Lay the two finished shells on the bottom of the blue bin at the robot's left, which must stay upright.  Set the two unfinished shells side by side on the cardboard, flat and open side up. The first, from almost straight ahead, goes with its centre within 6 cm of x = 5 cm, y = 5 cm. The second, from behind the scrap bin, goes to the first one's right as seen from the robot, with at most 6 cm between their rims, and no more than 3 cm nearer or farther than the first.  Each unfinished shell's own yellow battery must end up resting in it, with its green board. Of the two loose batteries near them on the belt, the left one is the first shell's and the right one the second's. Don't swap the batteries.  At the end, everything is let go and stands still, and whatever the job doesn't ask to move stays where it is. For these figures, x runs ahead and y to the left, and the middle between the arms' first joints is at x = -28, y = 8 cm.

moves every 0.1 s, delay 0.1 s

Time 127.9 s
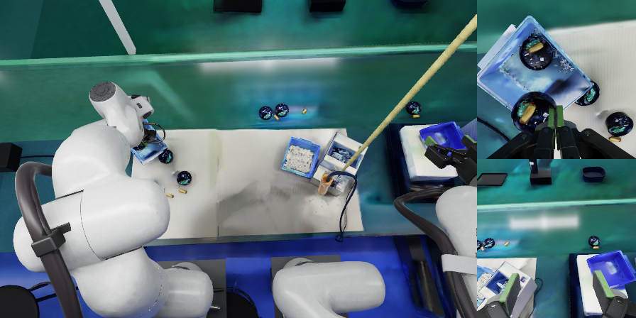C571 R632686325496556583600502503090e570640175 L411754351500600500600500495005e442618262

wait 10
L500509501
L500517500
L500530500
L501538499
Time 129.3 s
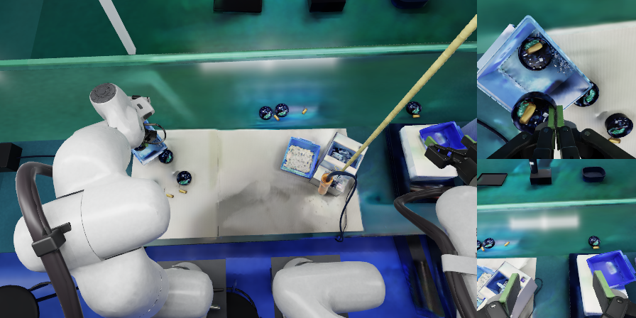C571 R632686325496556583600502503090e570640175 L411756351500600501600500496005e442619264

L501534500
L501532501
L502528502
L502525503
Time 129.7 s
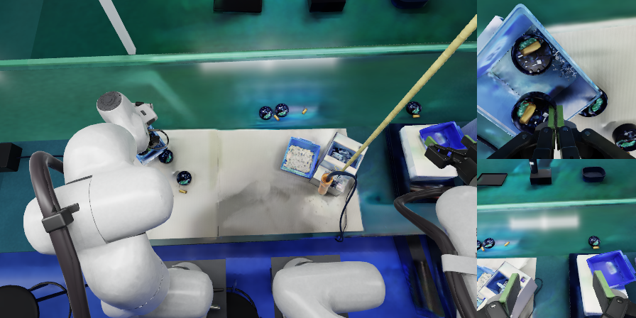C571 R632686325496556583600502503090e570640175 L411766350499600500600501496005e443622270

L502520503
L500518503
L499515504
L499514505
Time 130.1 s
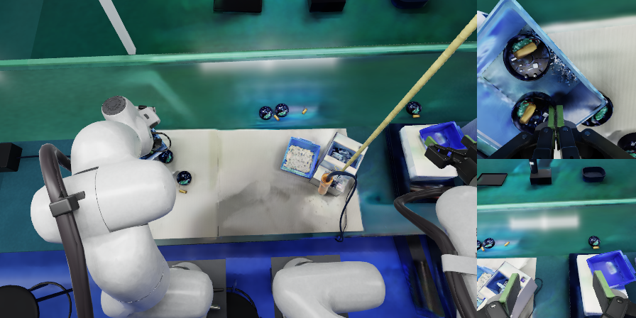C571 R632686325496556583600502503090e570640175 L411771350499600500600501496005e443624273

L498513505
L498513506
L497513507
L497511507
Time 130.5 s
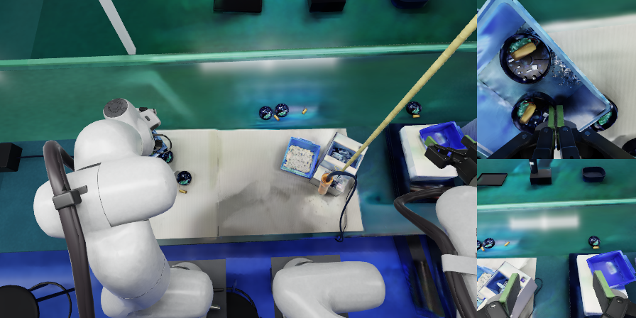C571 R632686325496556583600502503090e570640175 L411773350499600500600501496005e443625275

L498508507
L499506506
L500505506
L500504505
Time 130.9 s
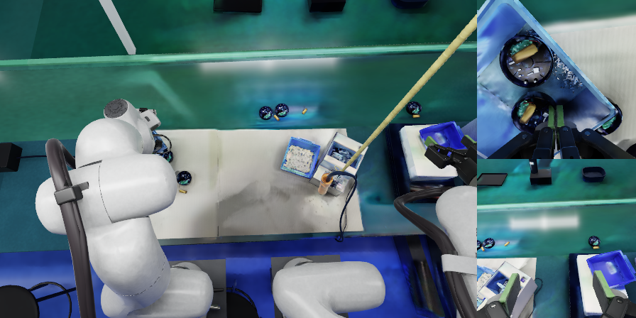C571 R632686325496556583600502503090e570640175 L410774350498600500600502496005e442626276

L500504505
L500504504
L499503503
L500502502
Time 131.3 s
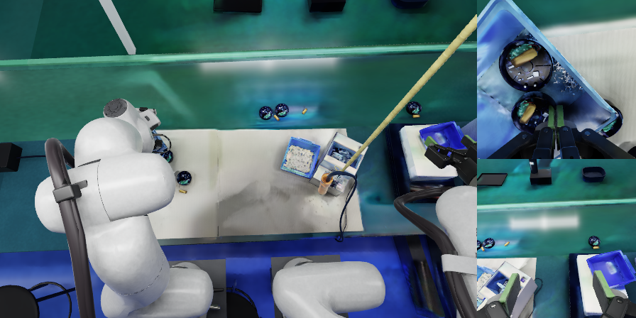C571 R632686325496556583600502503090e570640175 L410775351499600500600501495005e442627277

hold
hold
hold
hold
L501500499500500499514
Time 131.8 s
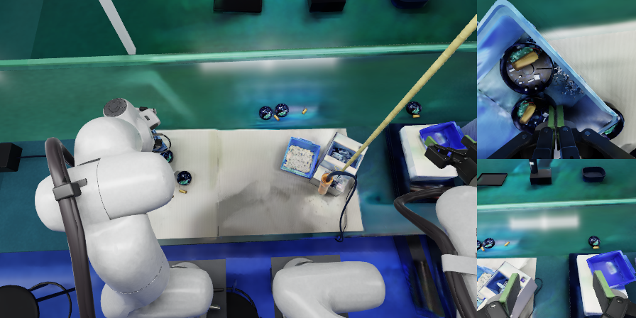C571 R632686325496556583600502503090e570640175 L410775352499600500600501495005e441627278

L501500499500500499514
L501500499500500499512
hold
hold
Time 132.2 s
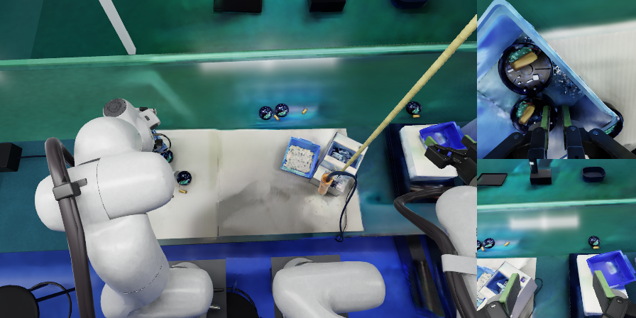C571 R632686325496556583600502503090e570640175 L410776352500600500600500495018e441627277

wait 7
L500490499
L500481499
L501466499
L502453498
L513444500499501501508
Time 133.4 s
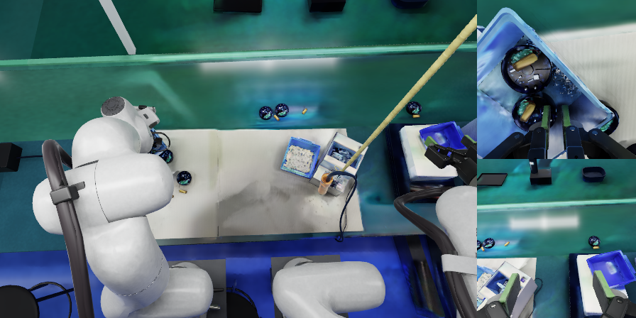C571 R632686325496556583600502503090e570640175 L410771353501600501600499494018e442625274

L526439501499502501508
L540454504499503502506
L547470505500504502500
L550486505500504502500
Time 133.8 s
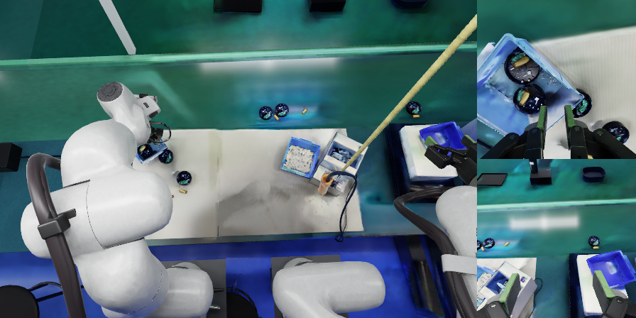C571 R632686325496556583600502503090e570640175 L417757356502600501600498490026e443620266

L536496501499502502500
L535500501499502502500
L535501502499503502500
L541501504499504502500
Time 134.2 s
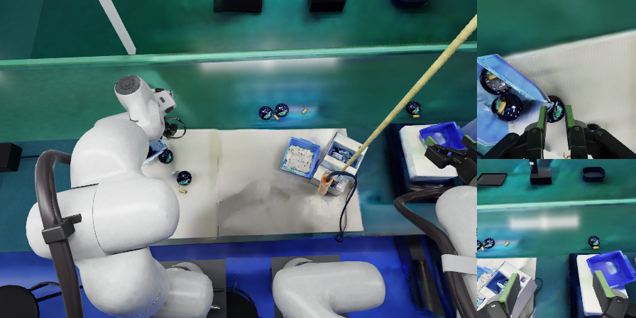C571 R632686325496556583600502503090e570640175 L430755358502600502599498485026e446619265

L533501504499503502500
L535502506499503502500
L536503509500503503500
L541504511500503503500
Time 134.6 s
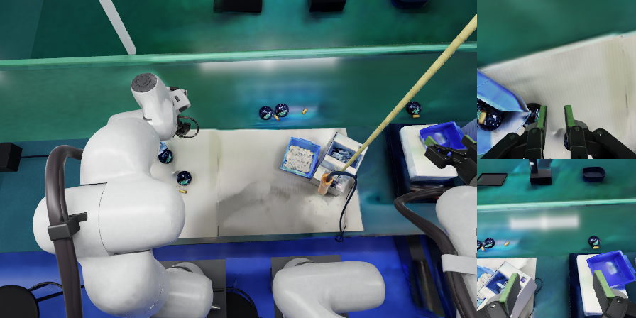C571 R632686325496556583600502503090e570640175 L442755360503600502598497480026e449619265

L532504510500502503500
L534505511500502503500
L535506512500503503500
L541507514500504503500
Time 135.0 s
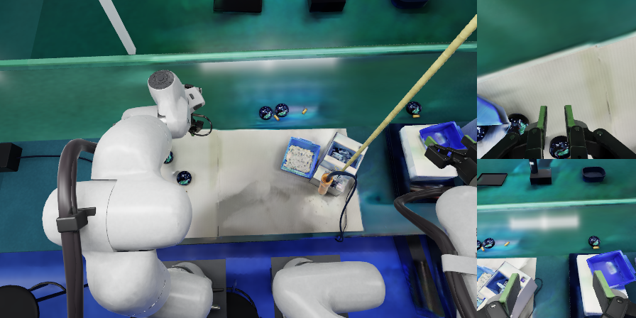C571 R632686325496556583600502503090e570640175 L452755362503600502597497476026e451620266

L532506511500502503500
L534507512500502503500
L535508512500503503500
L541508514500504503500
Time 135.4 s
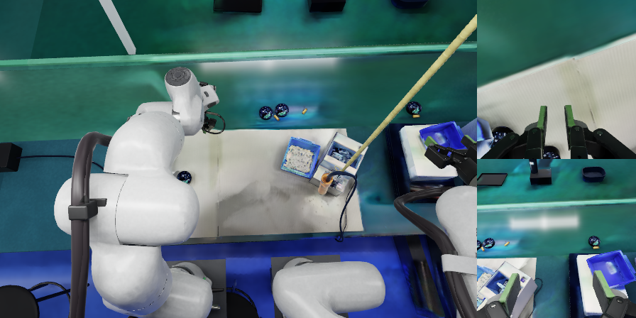C571 R632686325496556583600502503090e570640175 L463756365504600502596497471026e454622269

L533507511500503503500
L535508512500503503500
L536508512500503503500
L541508514500503503500
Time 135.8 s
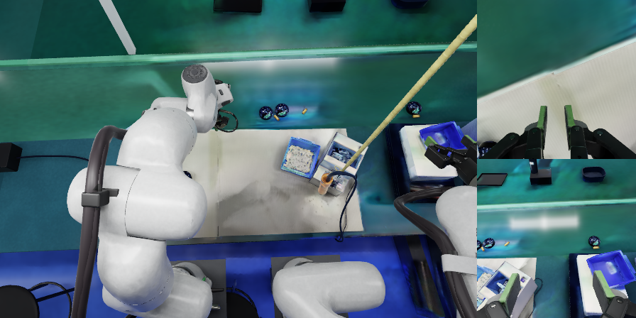C571 R632686325496556583600502503090e570640175 L474757368504600503594497466026e457624272

L532507511500502503500
L535508512500502503500
L536508512500503503500
L542508514500504503500
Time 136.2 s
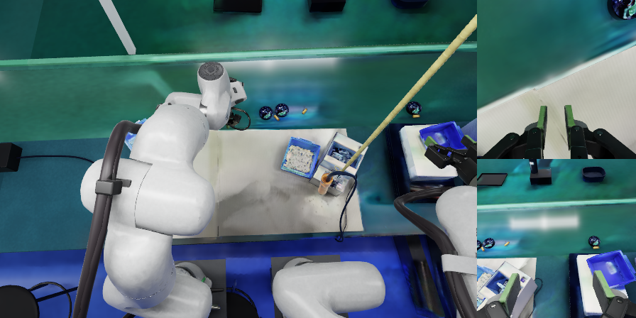C571 R632686325496556583600502503090e570640175 L484759371504600503592497462026e460626275

L533507511500502503500
L535508512500502503500
L537509513500503503500
L542509514500504503500
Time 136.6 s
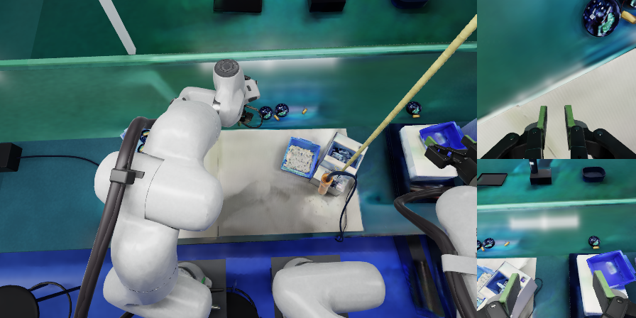C571 R632686325496556583600502503090e570640175 L495760374505600503591497458026e464629278

L533508512500502503500
L535509513500502503500
L537509514501503504500
L543509515501504504500
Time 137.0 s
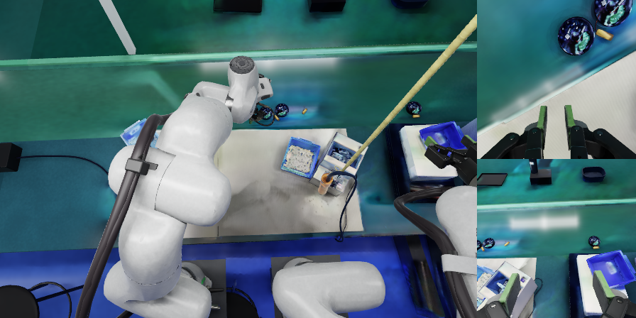C571 R632686325496556583600502503090e570640175 L507761378505600503588497453026e468633282

L534509512501502504500
L536510513501502503500
L538510514501503503500
L543510515501504503500
